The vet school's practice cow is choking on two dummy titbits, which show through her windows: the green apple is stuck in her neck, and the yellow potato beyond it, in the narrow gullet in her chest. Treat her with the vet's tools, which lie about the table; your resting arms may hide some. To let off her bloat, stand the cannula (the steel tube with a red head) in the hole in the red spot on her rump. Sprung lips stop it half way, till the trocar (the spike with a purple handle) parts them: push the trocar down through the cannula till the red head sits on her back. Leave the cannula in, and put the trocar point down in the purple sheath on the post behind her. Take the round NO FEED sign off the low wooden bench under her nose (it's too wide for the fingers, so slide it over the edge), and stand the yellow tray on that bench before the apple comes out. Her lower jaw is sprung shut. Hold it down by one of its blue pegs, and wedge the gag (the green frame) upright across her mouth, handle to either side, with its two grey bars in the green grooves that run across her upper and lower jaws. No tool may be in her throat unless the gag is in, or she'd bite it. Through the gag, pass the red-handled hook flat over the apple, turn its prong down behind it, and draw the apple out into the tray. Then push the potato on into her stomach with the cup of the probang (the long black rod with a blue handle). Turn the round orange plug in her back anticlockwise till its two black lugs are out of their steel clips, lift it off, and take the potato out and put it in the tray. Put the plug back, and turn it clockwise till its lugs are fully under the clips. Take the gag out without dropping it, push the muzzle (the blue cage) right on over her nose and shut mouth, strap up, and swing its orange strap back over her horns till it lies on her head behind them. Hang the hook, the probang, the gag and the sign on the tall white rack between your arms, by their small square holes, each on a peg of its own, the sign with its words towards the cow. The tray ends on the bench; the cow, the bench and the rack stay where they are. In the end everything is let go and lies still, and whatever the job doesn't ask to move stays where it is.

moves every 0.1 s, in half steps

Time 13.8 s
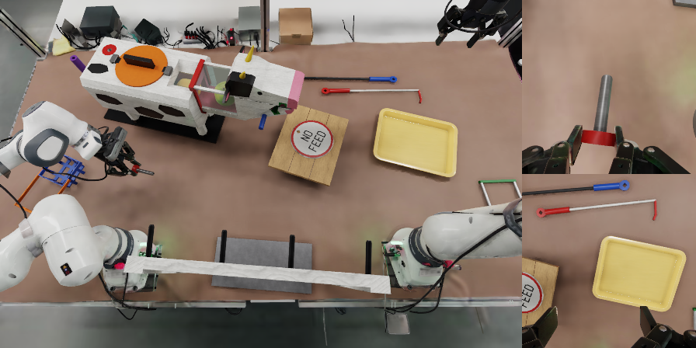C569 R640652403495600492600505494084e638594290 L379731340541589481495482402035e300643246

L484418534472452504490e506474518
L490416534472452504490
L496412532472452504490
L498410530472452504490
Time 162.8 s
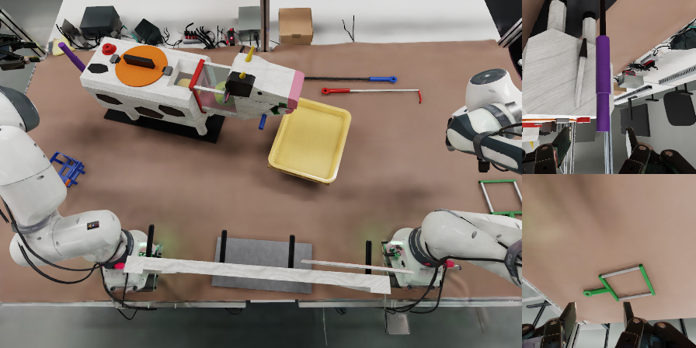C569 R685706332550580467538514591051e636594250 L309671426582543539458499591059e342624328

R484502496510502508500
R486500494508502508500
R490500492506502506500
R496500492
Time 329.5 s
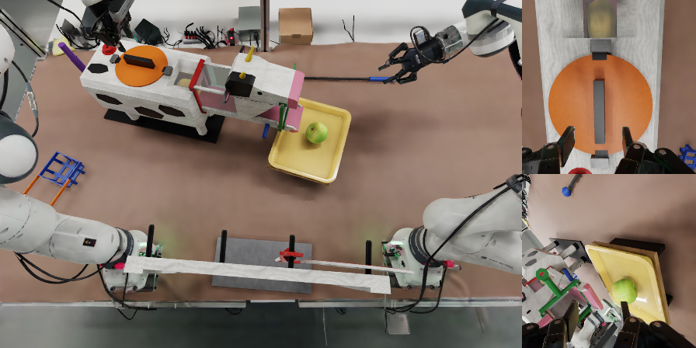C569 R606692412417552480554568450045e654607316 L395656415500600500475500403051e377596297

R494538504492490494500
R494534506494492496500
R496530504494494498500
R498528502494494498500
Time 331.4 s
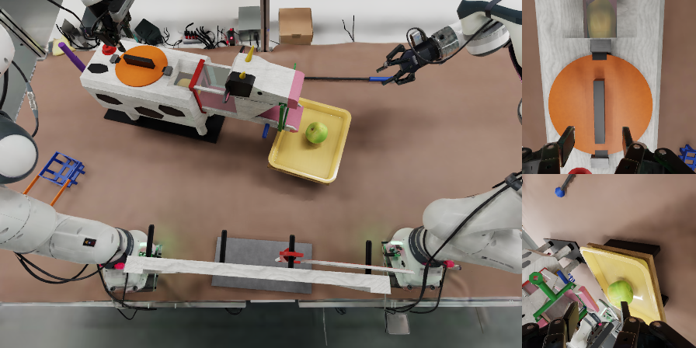C569 R606694413418553478556565449045e655609319 L395656415500600500475500403051e377596297

R530540542484514484500
R536546552484518482500
R542552562482520480500
R544558566480522480500
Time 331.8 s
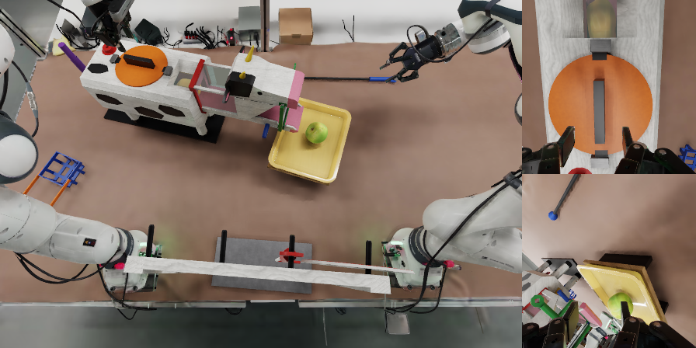C569 R612698420421559483555557439045e655612321 L395656415500600500475500403051e377596297

R540554562480520480500
R540556566480522480500
R544558568480524478500
R538554562482522480500
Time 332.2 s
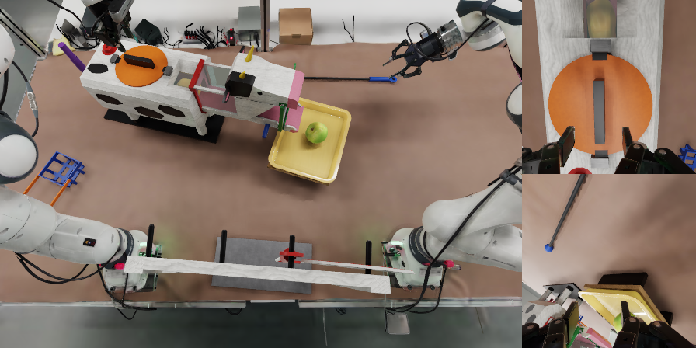C569 R619704429425565488551545427045e656616326 L395656415500600500475500403051e377596297

R540554564482524478500
R544558568482526478500
R538554560484522480500
R542556564482524478500
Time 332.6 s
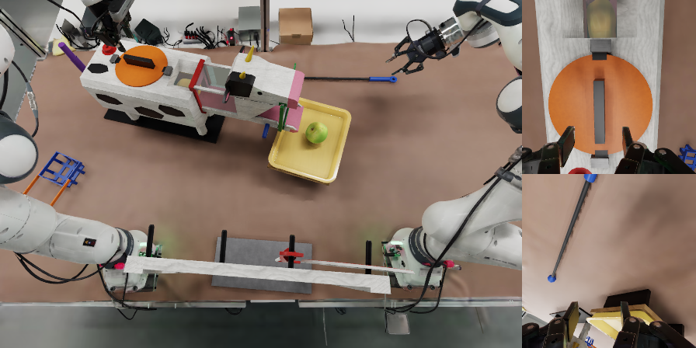C569 R625709438431572493544534417045e656620330 L395656415500600500475500403051e377596297

R544560566480528476500
R538556558484524480500
R540560560484526478500
R544564564482528476500
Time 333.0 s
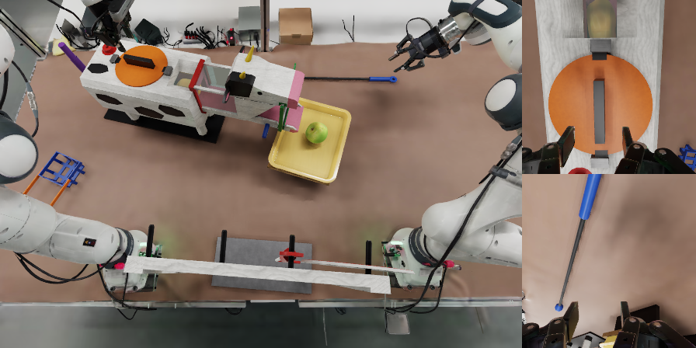C569 R631714445437577496536525410045e655625334 L395656415500600500475500403051e377596297

R538556552484524478500
R540560556484526478500
R546566560484530474500
R538558550488524478500
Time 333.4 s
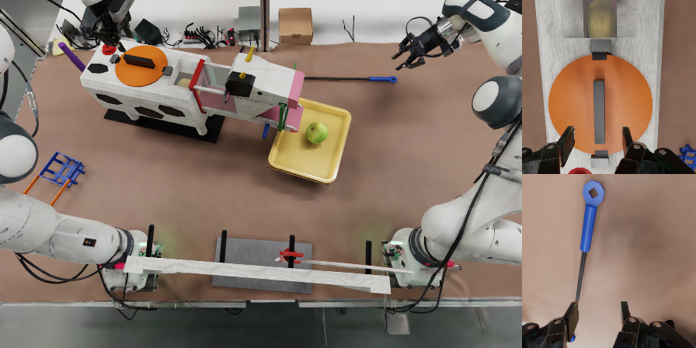C569 R638719452445584499523514404045e654631338 L395656415500600500475500403051e377596297

R540562554486526476500
R544566556484530474500
R538558546488524478500
R532568546488522480500
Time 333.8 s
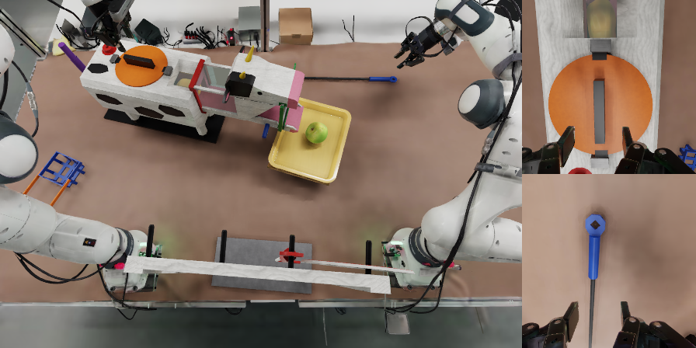C569 R644726460456590501509506401045e652639343 L395656415500600500475500403051e377596297

R526572540490520482500
R526574538490520482500
R522570532490518484500
R512566524492512488500
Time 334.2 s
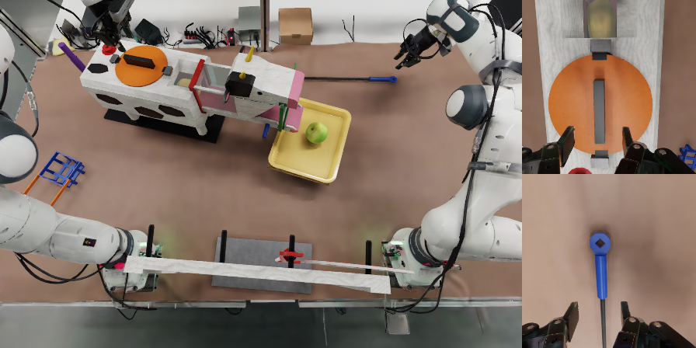C569 R647733465463593502499502400045e651647347 L395656415500600500475500403051e377596297

R504558514494506492500
R500552506496502494500
R500546502496500496500
R500542500
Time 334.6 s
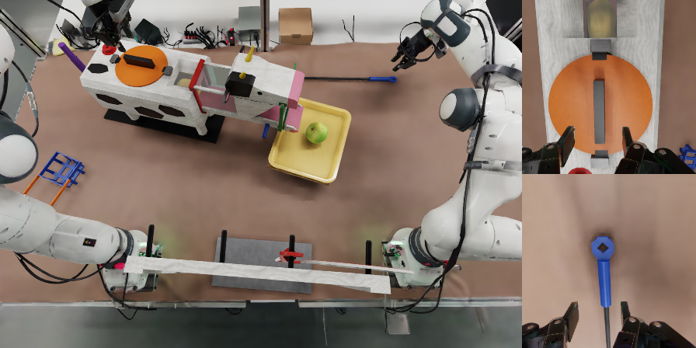C569 R646737466464593502497501400045e650652348 L395656415500600500475500403051e377596297

R500542500
R500544500
R498542500
R500538500
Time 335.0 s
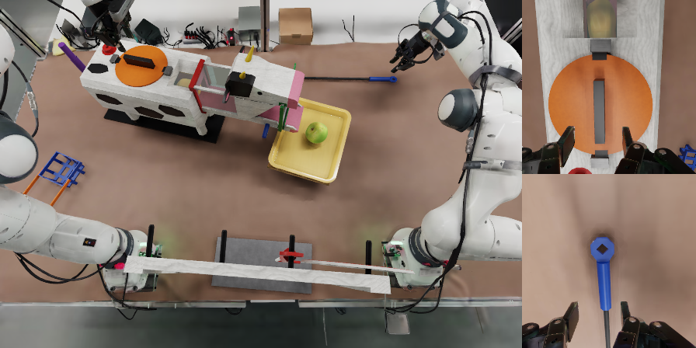C569 R646739466464593501497501400045e650653349 L395656415500600500475500403051e377596297

R502532500
R504528500
R504526500
R504526500
R504526500
R504526498
R504526498
R504526498
R504526498
R504526498
R504526498
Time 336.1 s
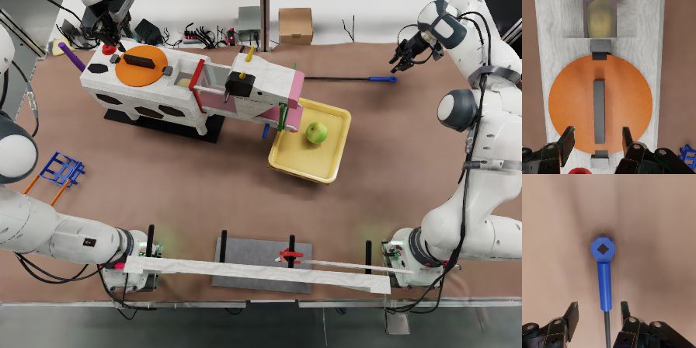C569 R645740467464593502497501400045e650653349 L395656415500600500475500403051e377596297

R504526498
R502524500
R500518502
R498508502
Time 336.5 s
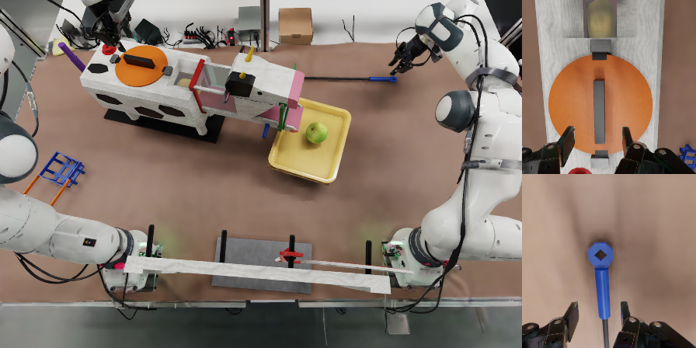C569 R646744466465594500497499400045e650655349 L395656415500600500475500403051e377596297

hold
hold
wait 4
R488524500
R482546500
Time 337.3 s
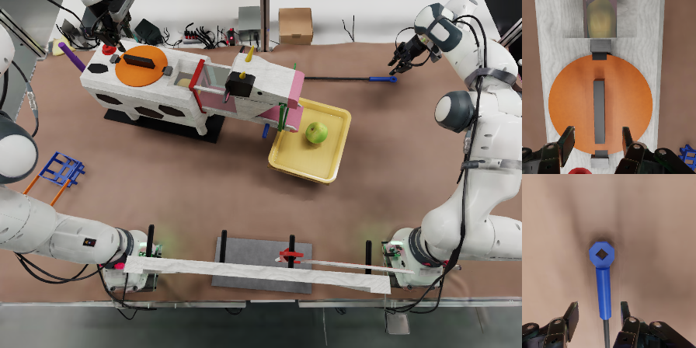C569 R645744467465594501497500400045e649656350 L395656415500600500475500403051e377596297

R482550498
R480558496
R482552496
R484544496
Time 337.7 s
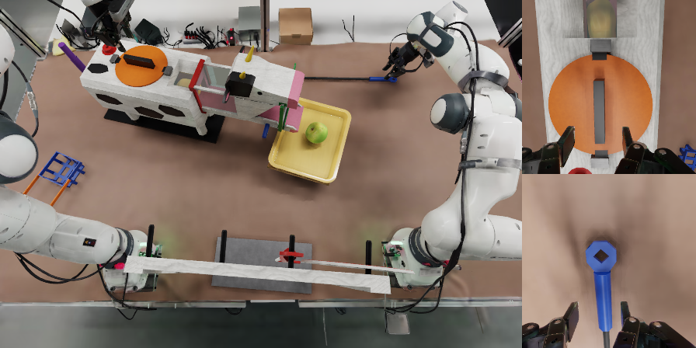C569 R642752467465594501497500400045e648660350 L395656415500600500475500403051e377596297

R486536496
R490526496
R492522496500500498493
R494520496500502498493
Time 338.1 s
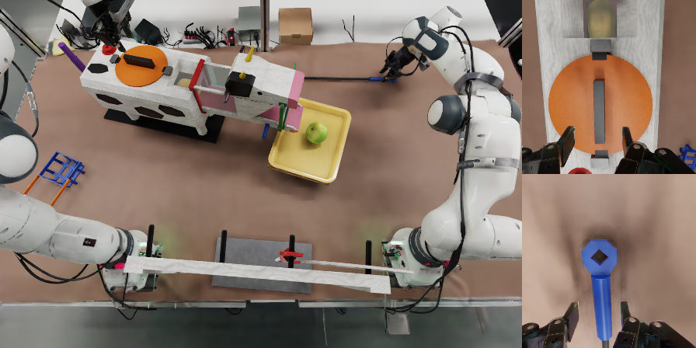C569 R641756467465594501498500400045e648661351 L395656415500600500475500403051e377596297

R494520496500502500493
R494522494
R494524492
R496520492
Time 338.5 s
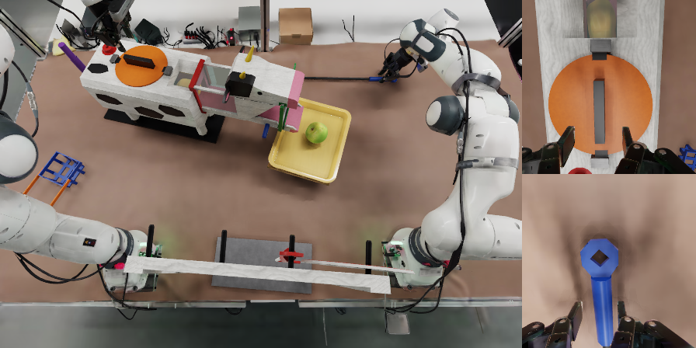C569 R640758467466594501497500400038e647662351 L395656415500600500475500403051e377596297

R496514492
R498508494
R498504494
R498502494
R498502494
R498502494
R498502494
R498502494
R498502494
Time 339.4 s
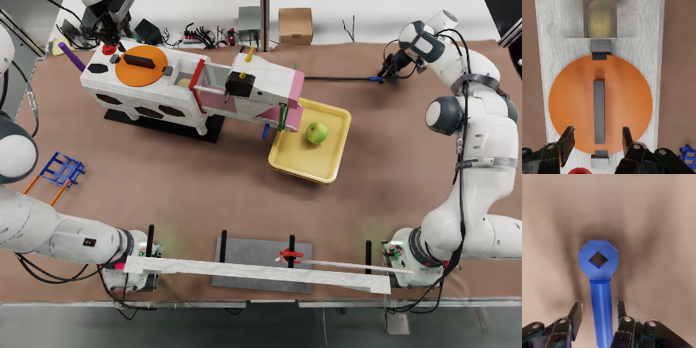C569 R640760467466594501497500400038e647663351 L395656415500600500475500403051e377596297

R498502494
R498500494
R498498496
R498498496
R498498496
R498498496
R498498496
R498498496
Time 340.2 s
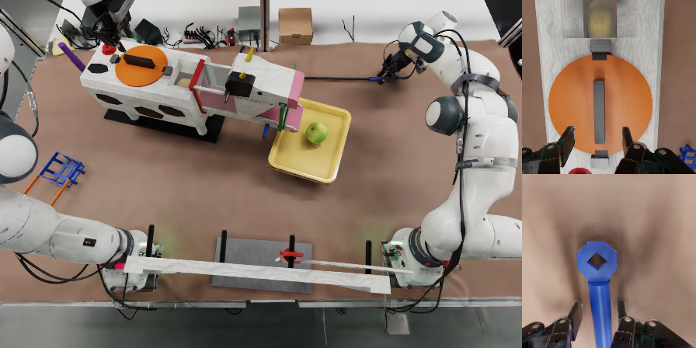C569 R640760467466594501497500400038e647663351 L395656415500600500475500403051e377596297

R498498496
R498498496
R498498496
R500498498
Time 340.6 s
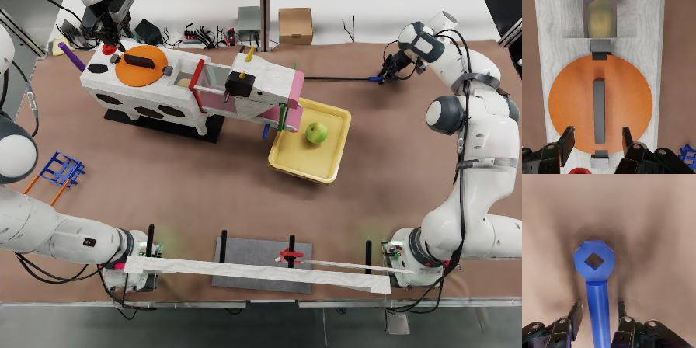C569 R640760466466594501497500400038e647662351 L395656415500600500475500403051e377596297

hold
hold
hold
hold
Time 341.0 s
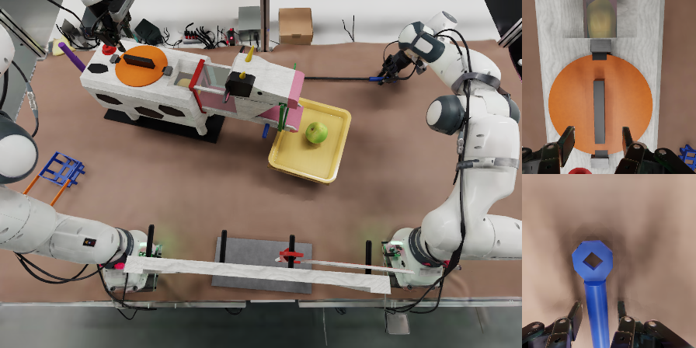C569 R640760466466594501497499400038e647662351 L395656415500600500475500403051e377596297

R500498502500498500462
R500498502500498500462
R500498502500498500462
R500500502500498500477
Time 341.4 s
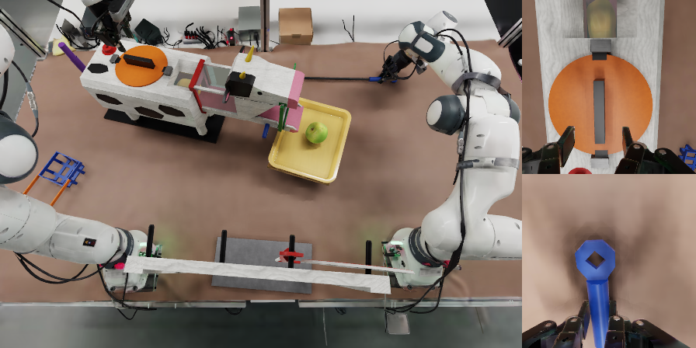C569 R640760466466594501497500400020e647662351 L395656415500600500475500403051e377596297

R500500502500498500480
R500500502500498500480
R500500502500498500480
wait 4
R502476500
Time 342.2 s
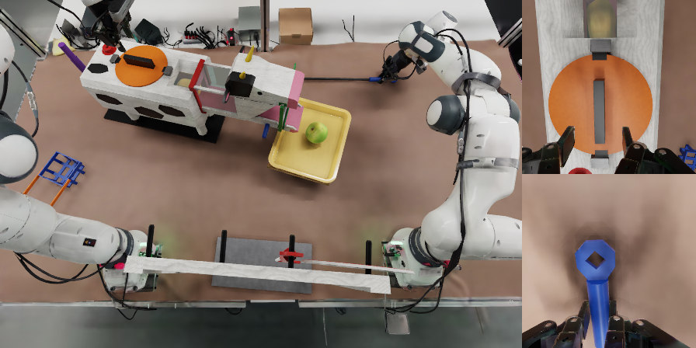C569 R639760466466594500497499400020e647661351 L395656415500600500475500403051e377596297

R502452500
R508420490
R514392480
R528372458
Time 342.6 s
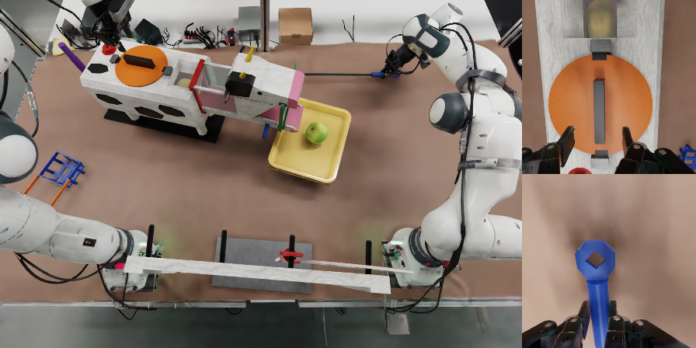C569 R640750467466594502498501400020e647656350 L395656415500600500475500403051e377596297

R540362438
R554362416
R564364400
R564392396496504504490
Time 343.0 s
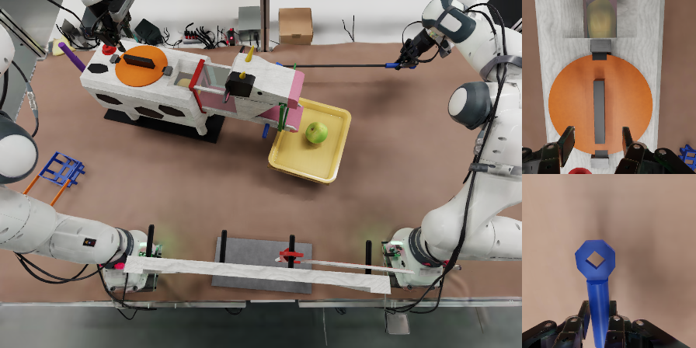C569 R649731460467595502498501400020e649639344 L395656415500600500475500403051e377596297

R560418396496506504490
R554440400496508504490
R534464420496506504490
R532468424498506506490
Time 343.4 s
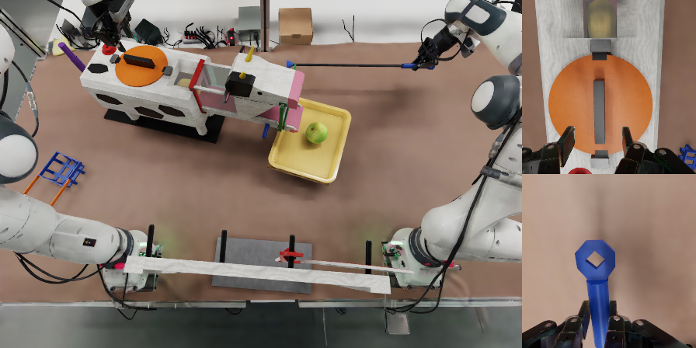C569 R658721449468595500495499400020e651626336 L395656415500600500475500403051e377596297

R534468424498508506490
R542464418500510506490
R534466430500508506490
R532464424502510506490
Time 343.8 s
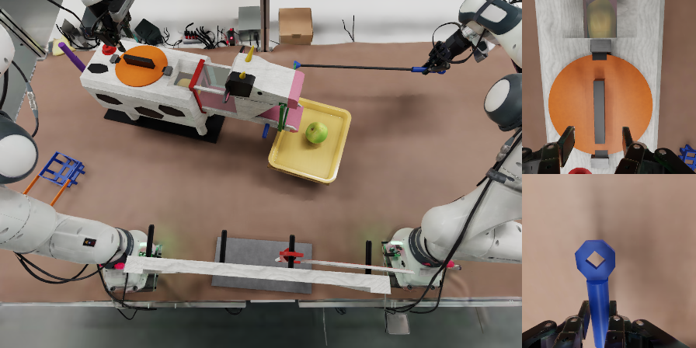C569 R665717441467594500492497400020e653620330 L395656415500600500475500403051e377596297

R530462418502510506490
R532460410502512506490
R524466424502510504490
R524466422504510504490
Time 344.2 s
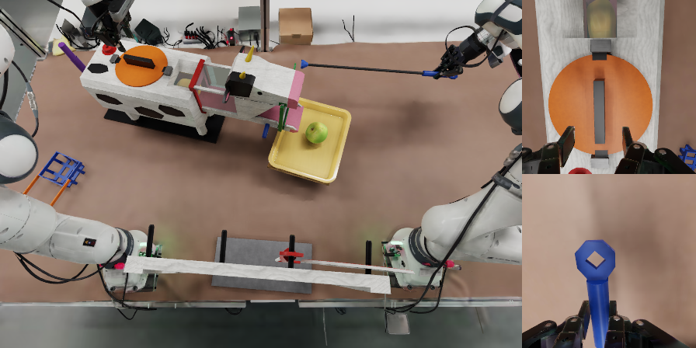C569 R671713431466594500488496401020e653613323 L395656415500600500475500403051e377596297

R522466418504512504490
R524466410504512504490
R518470424506510504490
R516468420506510504490
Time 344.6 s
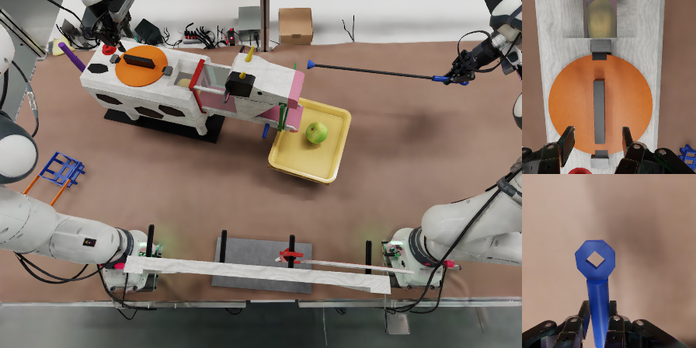C569 R676709422465594501485495401020e653607317 L395656415500600500475500403051e377596297

R516468416506510502490
R518468408506512502490
R512472424506510502490
R510472418506508502490
